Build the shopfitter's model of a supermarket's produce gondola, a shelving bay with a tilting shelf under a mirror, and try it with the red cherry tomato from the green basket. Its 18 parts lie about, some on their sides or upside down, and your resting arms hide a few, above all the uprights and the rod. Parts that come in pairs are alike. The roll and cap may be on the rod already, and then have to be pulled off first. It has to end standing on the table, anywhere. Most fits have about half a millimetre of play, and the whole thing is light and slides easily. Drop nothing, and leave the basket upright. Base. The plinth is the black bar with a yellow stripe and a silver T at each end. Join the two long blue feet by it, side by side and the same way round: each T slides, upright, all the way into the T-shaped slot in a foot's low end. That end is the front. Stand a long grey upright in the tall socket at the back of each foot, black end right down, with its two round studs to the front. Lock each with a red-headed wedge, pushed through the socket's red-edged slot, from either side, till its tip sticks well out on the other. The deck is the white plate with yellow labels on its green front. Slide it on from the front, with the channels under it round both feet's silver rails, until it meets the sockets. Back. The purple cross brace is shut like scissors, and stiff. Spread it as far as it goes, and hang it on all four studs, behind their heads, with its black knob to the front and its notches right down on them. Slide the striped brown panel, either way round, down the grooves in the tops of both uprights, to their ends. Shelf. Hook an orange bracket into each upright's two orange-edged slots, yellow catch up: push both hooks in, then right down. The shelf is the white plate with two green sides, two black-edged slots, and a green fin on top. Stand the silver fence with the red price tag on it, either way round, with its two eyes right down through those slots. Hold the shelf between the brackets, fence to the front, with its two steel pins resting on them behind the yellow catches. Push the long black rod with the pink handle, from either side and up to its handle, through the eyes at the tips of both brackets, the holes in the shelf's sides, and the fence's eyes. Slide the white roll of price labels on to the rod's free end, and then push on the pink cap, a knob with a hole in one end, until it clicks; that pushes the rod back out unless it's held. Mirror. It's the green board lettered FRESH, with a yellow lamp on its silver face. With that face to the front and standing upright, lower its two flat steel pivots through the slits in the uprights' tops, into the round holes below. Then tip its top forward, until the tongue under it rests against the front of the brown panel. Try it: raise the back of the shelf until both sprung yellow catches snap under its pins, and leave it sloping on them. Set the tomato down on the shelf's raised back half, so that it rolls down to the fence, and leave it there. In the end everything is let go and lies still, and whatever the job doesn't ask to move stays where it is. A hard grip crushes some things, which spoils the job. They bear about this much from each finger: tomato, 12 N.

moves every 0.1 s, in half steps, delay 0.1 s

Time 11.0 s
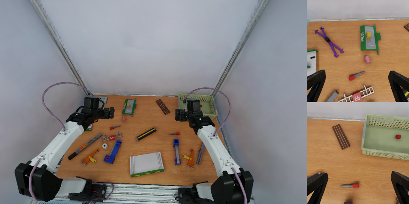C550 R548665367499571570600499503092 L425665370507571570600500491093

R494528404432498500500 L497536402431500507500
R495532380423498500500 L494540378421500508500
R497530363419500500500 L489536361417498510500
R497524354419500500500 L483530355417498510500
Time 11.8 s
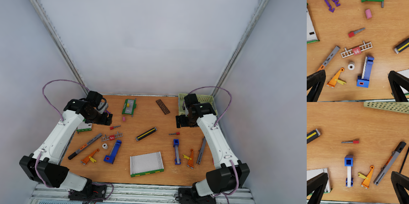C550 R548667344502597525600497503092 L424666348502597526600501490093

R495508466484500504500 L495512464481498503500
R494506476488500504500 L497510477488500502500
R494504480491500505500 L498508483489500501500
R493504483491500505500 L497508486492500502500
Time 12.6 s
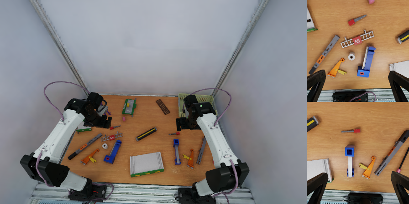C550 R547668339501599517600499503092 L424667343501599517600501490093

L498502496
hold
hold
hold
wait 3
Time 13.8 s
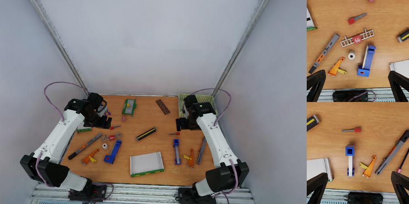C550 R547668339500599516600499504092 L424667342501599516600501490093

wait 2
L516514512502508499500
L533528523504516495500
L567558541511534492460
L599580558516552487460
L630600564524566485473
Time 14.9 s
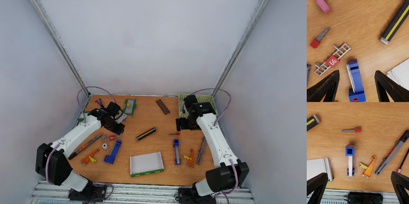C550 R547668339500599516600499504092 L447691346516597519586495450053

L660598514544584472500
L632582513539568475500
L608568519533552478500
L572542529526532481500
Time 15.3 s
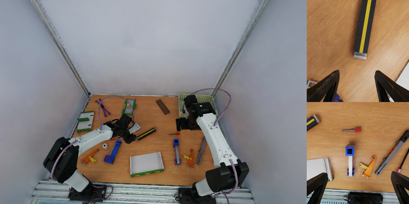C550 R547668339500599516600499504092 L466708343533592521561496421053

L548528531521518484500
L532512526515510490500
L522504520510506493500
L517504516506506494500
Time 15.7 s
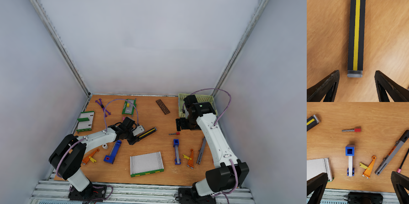C550 R547668339500599516600499504092 L471713345539589525554499416053

L513504511504504495500
L512506510503504496500
L511506508
L508506507
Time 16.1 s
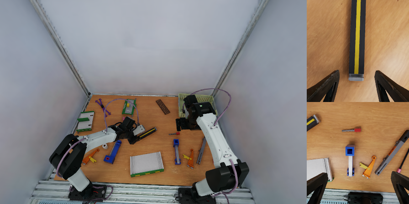C550 R547668339500599516600499504092 L472713346541588526553500415053

L507502505
L505496504
L505494504
L502494504
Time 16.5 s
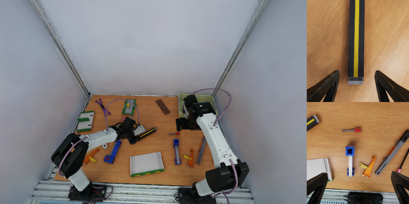C550 R547668339500599516600499504092 L473714347542587525552500415053

L502496504
L501496502
L501496502
L501496502
L501496502
L501496502
L501496502
L501496502
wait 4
L506512506
L511522508
L516530512
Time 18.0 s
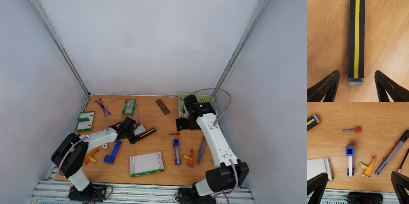C550 R547668339500599516600499504092 L474714347542587526552500415053

L512528510
L514524509
L514518509
L515518510
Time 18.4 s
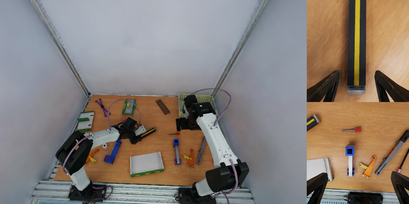C550 R547668339500599516600499504092 L475718348542588525552500414053

L515520510
L513520511
L513520511
L509514509
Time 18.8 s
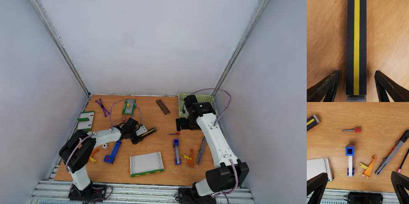C550 R547668339500599516600499504092 L476720349542587525551500414053

L507512505
L505506504
L505506504
L502506504
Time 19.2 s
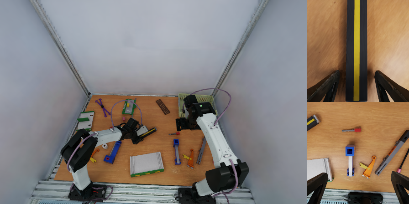C550 R547668339500599516600499504092 L477721350542587525551500414053

L502506504
L501506502
L499504503
hold
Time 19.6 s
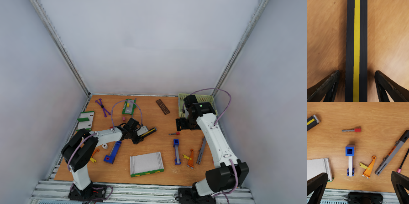C550 R547668339500599516600499504092 L477721350542587525552500414053

hold
hold
hold
hold
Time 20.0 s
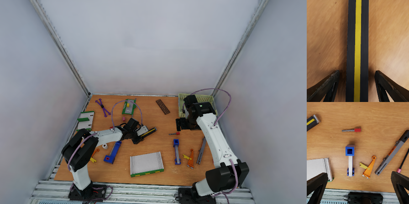C550 R547668339500599516600499504092 L477721350542587526552500415053

L500502500500502500460
L500502500500502500460
L500500500500502500461
L499500498500502500474
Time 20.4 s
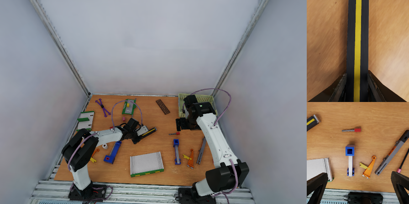C550 R547668339500599516600499504092 L477721350542587526552500415027

L499500498500502500474
L499500498500500500474
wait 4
R488502502500490504500 L499488498
R475504504498482510500 L499474498
R447508508498460522460 L499456498
R424512511498442530460 L499438498
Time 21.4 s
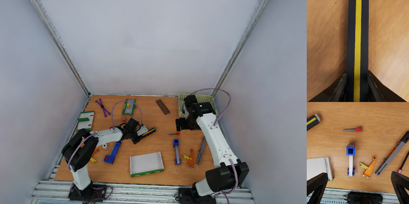C550 R545668339497599515600502509079 L477721350541588525552500415027

R401510514503424539467 L499428498
R389504517508416545492 L503422501
R380496514516410551495 L491436487513508500490
R378488513519408553500 L479454470520518503490
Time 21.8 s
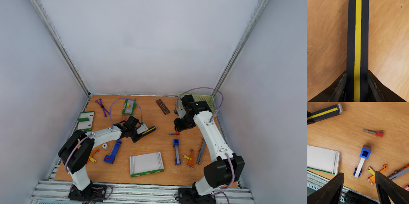C550 R535671341479597509592517536046 L477715350541587525552500415027

R379482511524408557500 L453470437538534511490
R379476508528410560500 L433484413554548516490
R384474503530416561500 L439482419570558517490
R386472500532420560500 L458470443584562514490
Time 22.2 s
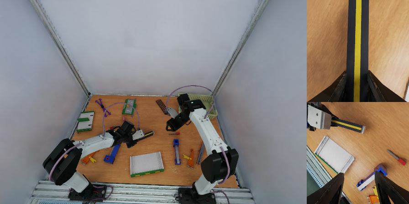C550 R519671342452587501561533572046 L467713336541586531535517408027

R399482497529438550500 L518432504597560503490
R410494498523454540500 L563402546604558494490
R432502496517472527500 L597368571608552485490
R449512493509482520500 L605350573610548482490
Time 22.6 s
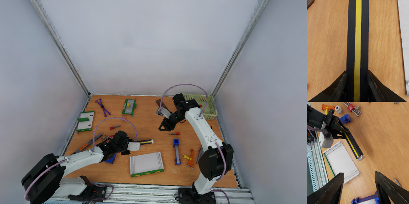C550 R508669343438578498538532587046 L469707335550572547510550414027

R468516490502488512500 L596348557604542483490
R476510490499492512500 L588346546601536485490
R481506490498492510500 L568362534585524484490
R484508486498494508500 L553376526570516483490
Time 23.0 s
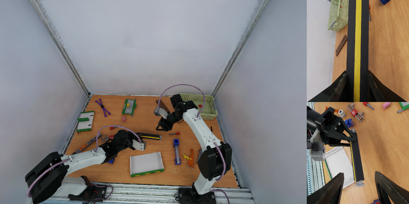C550 R505670344435576499533530589046 L482691341566546560496581442027

R484508486497494506500 L534404521549508485490
R485508485495494507500 L520428516532504487490
R486504487497494506500 L514446513521500489490
R491502491498496505500 L510456510515500490490
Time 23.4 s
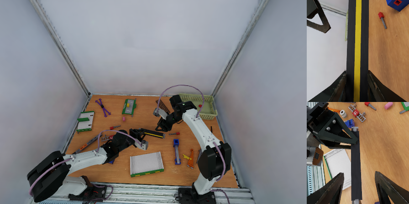C550 R503671343434575496531532590046 L487683343571532563495591459027

R495502496 L508460511513498491490
L509462509510498490490
L506466508509498491490
L506476506505498493490
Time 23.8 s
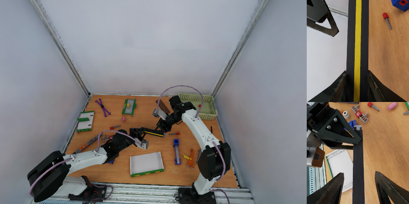C550 R503671342432574495529533590046 L488679344572527564498593463027

L501488502
L500496500
hold
hold
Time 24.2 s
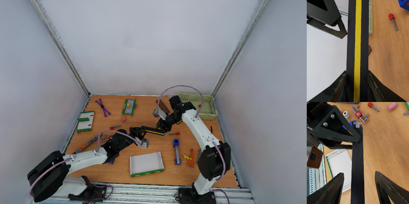C550 R503671342432574495529533590046 L488678344572525565499594465027

hold
R490510498
R482520496
R476526497
R482518501
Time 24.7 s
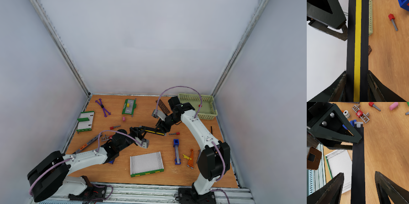C550 R501673341433574494528533590046 L488678344572525565500594465027

R487512505
R490510507
R488514504
R488512504
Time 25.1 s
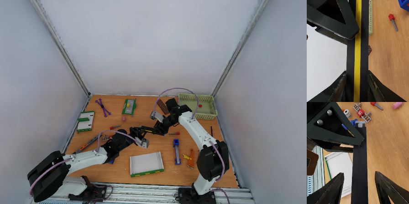C550 R498676341432573494527533590046 L488678344572525565500593464027

R488512504
R491512505
R494510506
R497506506
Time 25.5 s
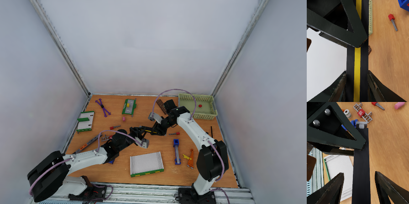C550 R496678340432573493527533590046 L488678344572525565500593464027

R501502506
R503500505
R505502504
R505502504
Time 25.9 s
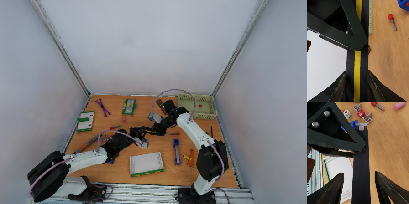C550 R495679341432573494527533590046 L488678344572526565499593464027

R505502504
R504500503
hold
hold
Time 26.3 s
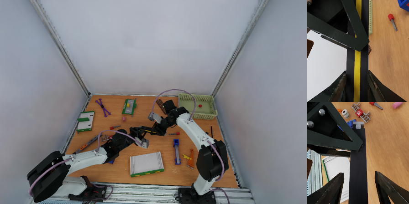C550 R496679341433574495529533590046 L488678344572525565500593464027

hold
R500496500
hold
hold
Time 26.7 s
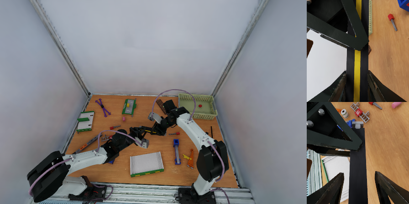C550 R496679341433574496530532590046 L488678344572525565500593464027

hold
hold
R500498500501498502460
R500498500501498502460
R500500500501498502469
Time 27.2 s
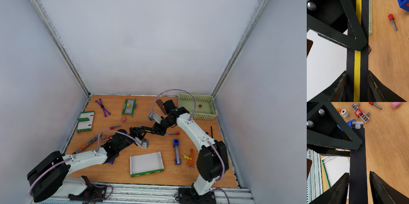C550 R496679341433574495530532590025 L488678344572525565500593464027

R501500502502500499481
R501500502502500499481
R501500502502500499481
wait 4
L500500500500502500518
L500500500500502500518
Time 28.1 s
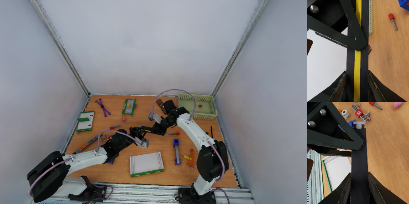C550 R496679341432574495529533590020 L488678344571525565500593464027

L500500500500502500517
hold
R496498497
R496496497
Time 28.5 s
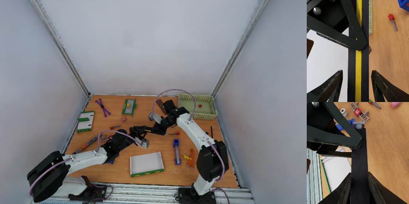C550 R496679341434575496530531590020 L488678344572525565500593464043

R496498497
R498498496
R498498496
R498498496 L484496486
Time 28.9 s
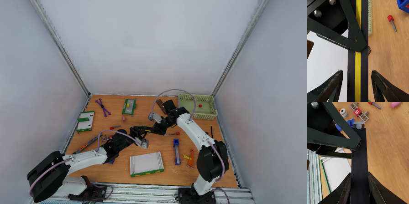C550 R496679341434575496530531590020 L488678344572525564499593464043

R498496496 L467490472
R496496497 L452488457
L441502450
R503506501 L456514465497498506500
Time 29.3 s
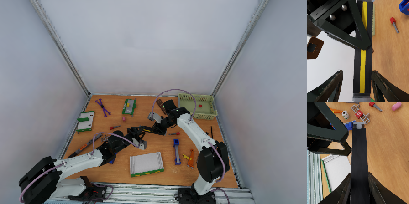C550 R496678341432573496529531591020 L485672340573521565502594467043

R503508501 L472536481492498511500
R503508501 L486556494490498515500
R503508501 L489564497488498516500
R503506501 L489562497488498516500
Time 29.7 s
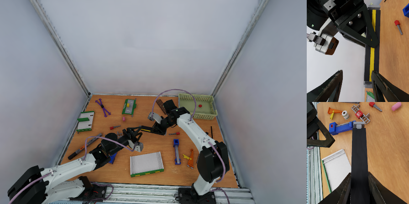C550 R496678341432573496529531591020 L482667337574517565505595470043

R503506501 L489560497487498514500
R500506500 L490552498489498513500
R500506500 L494532501493498508500
R503506501 L495512503
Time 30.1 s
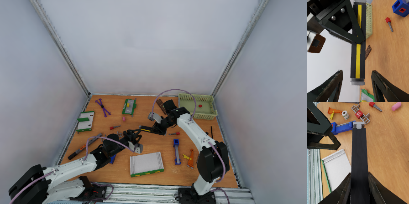C550 R496678341432573496529531591020 L481675336573525564499593464043

R503506501 L496500505
R500506500 L497496504
R500504500 L497496504
L498496501
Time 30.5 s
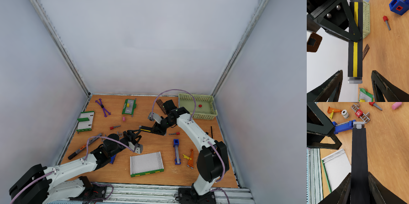C550 R496679341433574496529532590020 L480675337573526564499593464043

L498496501
L498496501
L500496500
L500496500
L500496500
L500496500
R492516506505496502490 L486486499497490495500
R485534510510492502490 L470476495493478490500
R469572519522484502490 L431458489483456482500
R454602525532476505490 L400448483477436474500
R443620526545470508490 L374464493465426473500
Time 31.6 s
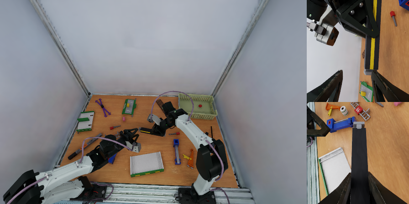C550 R494685341433574495527531591020 L475670336566522572508593464043

R439624530556466511490 L358490506454420477500
R444610530558468512490 L359536542432424491500
R447594533558472514490 L367552565418430499500
R460570535548480513490 L371562564406436498500
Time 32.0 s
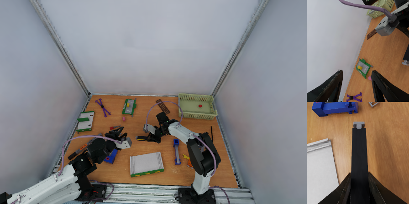C550 R487710339434575495511517598020 L453663340537532587536582454043

R471552534539488513490 L380574544400446492500
R479530534531492511490 L391572508399450481500
R483516527524494510490 L397562485403452472500
R485502524520496507490 L406540464409450462500
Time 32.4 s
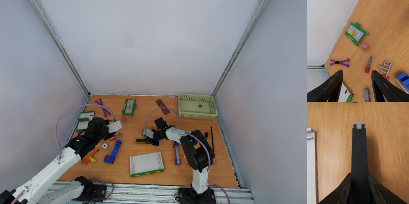C550 R485719341432573500506507600020 L432672349512568572556556438043

R489496517514496506490 L413532451412446459500
R491494514512498505490 L428524441417448456500
R492494511511498503490 L443516435425450456500
R493496508509498504490 L467508438441460461500
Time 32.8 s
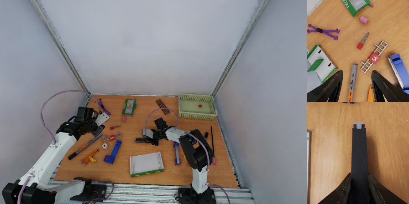C550 R485719342431572501506504600020 L417675347507586550578526443043

R493496508508498502490 L484502445453470468500
R494496506508498502490 L505500459469482476500
R496496505505498502490 L512496471480492484500
R496496502 L515496481489496488500
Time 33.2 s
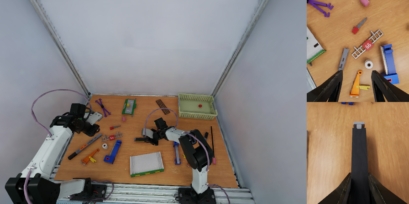C550 R484718343430571503506501600020 L412676342511593534588506454043

L512492489493498490500
L511492494495498491500
L509490495496498493500
L507492496497500495500
